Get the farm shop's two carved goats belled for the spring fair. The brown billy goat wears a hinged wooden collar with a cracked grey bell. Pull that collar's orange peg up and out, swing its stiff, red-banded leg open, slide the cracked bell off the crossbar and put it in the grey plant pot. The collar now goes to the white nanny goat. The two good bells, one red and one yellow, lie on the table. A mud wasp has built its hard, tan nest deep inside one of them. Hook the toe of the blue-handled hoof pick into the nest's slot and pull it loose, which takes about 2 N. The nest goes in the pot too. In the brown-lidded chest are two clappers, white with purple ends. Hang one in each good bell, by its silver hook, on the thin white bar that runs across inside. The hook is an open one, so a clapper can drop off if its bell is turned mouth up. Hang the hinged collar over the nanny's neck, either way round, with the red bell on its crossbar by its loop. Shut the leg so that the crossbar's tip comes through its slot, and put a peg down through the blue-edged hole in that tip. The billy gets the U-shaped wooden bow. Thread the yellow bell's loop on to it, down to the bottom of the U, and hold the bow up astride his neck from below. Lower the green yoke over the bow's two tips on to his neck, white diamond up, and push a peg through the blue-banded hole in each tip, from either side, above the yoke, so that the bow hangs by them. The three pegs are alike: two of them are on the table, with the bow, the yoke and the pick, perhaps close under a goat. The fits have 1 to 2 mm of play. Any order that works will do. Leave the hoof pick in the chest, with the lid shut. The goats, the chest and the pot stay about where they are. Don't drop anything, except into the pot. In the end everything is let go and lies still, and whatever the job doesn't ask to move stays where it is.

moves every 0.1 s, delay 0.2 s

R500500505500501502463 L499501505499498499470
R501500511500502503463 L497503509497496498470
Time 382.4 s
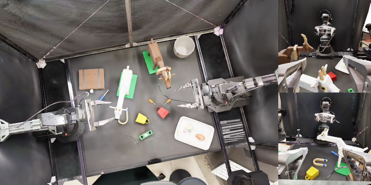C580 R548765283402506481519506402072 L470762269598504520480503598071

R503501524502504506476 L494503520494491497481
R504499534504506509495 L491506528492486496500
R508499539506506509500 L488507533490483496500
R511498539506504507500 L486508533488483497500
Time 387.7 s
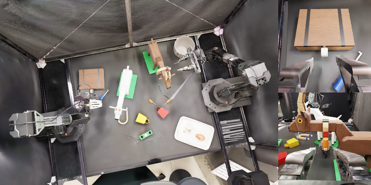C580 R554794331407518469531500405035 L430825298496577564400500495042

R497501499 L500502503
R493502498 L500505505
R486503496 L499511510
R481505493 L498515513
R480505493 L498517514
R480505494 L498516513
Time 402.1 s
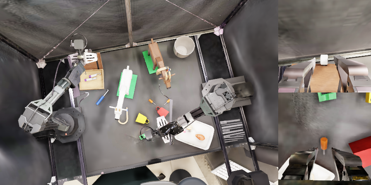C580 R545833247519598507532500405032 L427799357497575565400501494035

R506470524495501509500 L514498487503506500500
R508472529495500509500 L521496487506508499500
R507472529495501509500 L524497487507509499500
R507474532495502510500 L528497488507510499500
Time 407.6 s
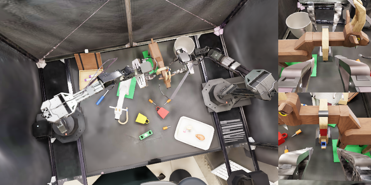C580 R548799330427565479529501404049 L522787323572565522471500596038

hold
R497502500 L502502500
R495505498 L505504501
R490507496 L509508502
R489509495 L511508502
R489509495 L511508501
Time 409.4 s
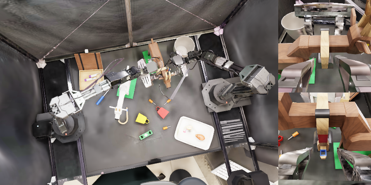C580 R541806328427565479528500404049 L530793325573565522471500596038

hold
R499500498
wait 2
R500500500500499500465 L500499500500501500467
R500500500500499500465 L500499500500501500467
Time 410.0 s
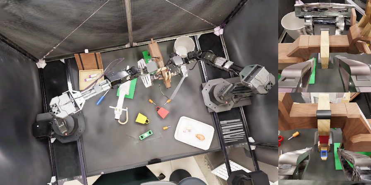C580 R541806328427565479529501404049 L530793325573565522471500596038

R500499500500499500478 L499500501500501500479
R500499502500500500490 L499500500500500500493
R500499502500500500490 L500500500500500500493
R500499502500500500490 L500500501500500500493
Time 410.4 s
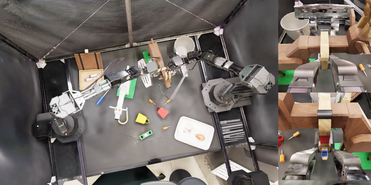C580 R541806327427565478529501404025 L530792324573565522471500596013

hold
hold
hold
hold
R501499501
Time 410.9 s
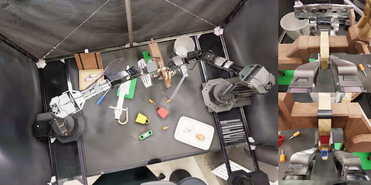C580 R541806327427565477530500405025 L530792324573565521471501596013

R502499501
R506498503
R509497504
R513496505
R515494505
R518492505
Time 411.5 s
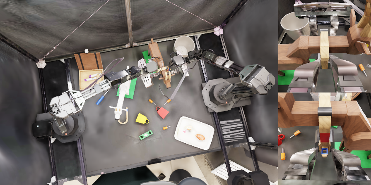C580 R543805328428565477530500405025 L530792325573565522471501596013

R520490505
R520488504
R519485504
R517484503
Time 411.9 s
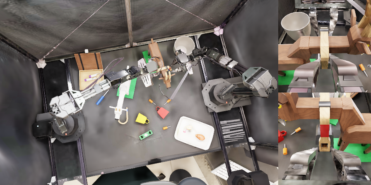C580 R549803330428565477530500405025 L530792325573565522471500596013

R516482503
R514480503
R512478503
R509478502
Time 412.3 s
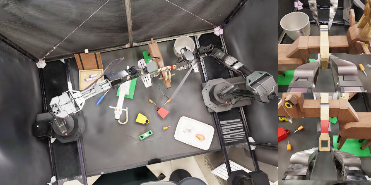C580 R555797332428565477530500405025 L530792324573565521472500596013

R507478502
R504482502
R502486502 L499499502
R501492501
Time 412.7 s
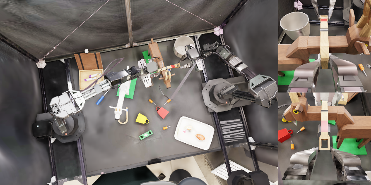C580 R558791333428565477530500405025 L530792324573565521472500596013

R500495501
R500496501500501501519
R500497500500501501519
R499497501501501501514
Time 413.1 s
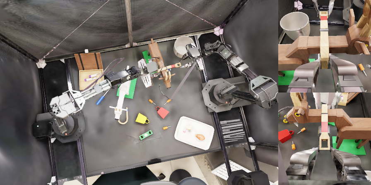C580 R558789333428565477530500405029 L530792324573565521472500596013

R499498501
hold
hold
hold
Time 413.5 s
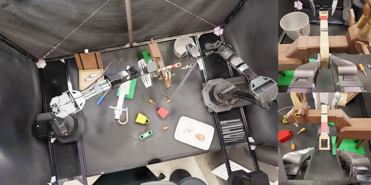C580 R559789333427565478530501404043 L530792324573565521472500596013

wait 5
R504497501 L500499500
R508493502 L500498500
R515489503497501499526
R520487505495503499526 L500498500
R519493503490506497515
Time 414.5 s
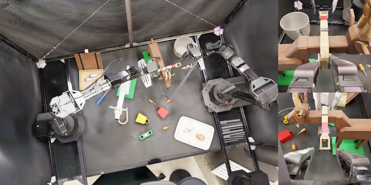C580 R560787333427564477529499404054 L530792324573565521472500596013

R515500500487508496500
R512505498484509495500
R511507497483509495500
R512510496482510495500
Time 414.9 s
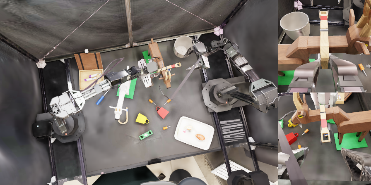C580 R566785334427564475520485403068 L530792324573565521472500596013

R512512494481510495500
R511512494480511495500 L499498498
R509511495480510495500 L499498496
R509512494480510495500 L498498493501500498490
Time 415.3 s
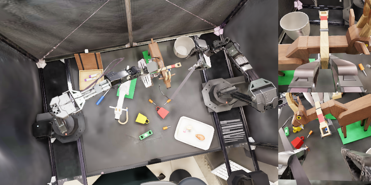C580 R569787333427562472507467406068 L530792324573565521472500596013

R509512495481510495500 L497498489
R508512494481510495500 L498497489
R507511494481510495500 L499497489
R506511494481511495500 L501497490
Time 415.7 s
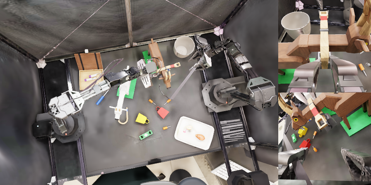C580 R572790332427560468491444418068 L529792324573564522470500596013

R506511495481511496500 L501498492
R505511495481510496500 L501498493
R505511495481510496500 L501498493
R504511494481510496500 L500498493
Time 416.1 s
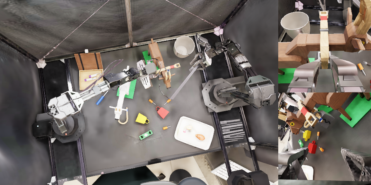C580 R573792331425557466478430432068 L529792323573564522471500596013

R503511494480511496500 L501498495
R503511494481511496500 L501499496
R502511494481510496500
R502510495481510496500
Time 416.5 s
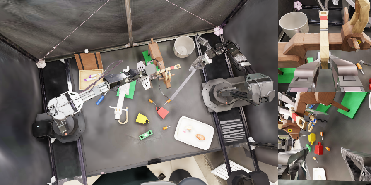C580 R574795330423553464464418456068 L529792321574564522472500596013

R501510495481510495500
R500510494481510495500
R499510494482511496500
R499509494482511496500
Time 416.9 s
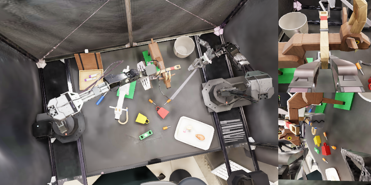C580 R574798329422550463456413477068 L529792321574564522472500596013

R499509494482511496500
R498509494481510496500
R497509494481510496500
R495508493481510496500
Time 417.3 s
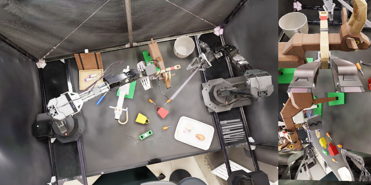C580 R573800328419546464450414503068 L529792321574564522472500596013

R494508493482510495500
R494508493482510495500
R493508491482509496500
R492507492482509496500
